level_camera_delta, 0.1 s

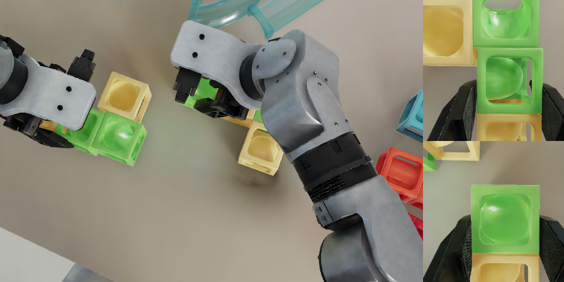R -6 651 200, -50 85 17, 33 1 94, 45. L -155 648 154, 42 89 -18, -36 -2 -93, 45. Camera 678, 0 98 21, 100 0 0

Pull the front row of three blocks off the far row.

R501501501500498499514 L496499495500500498519
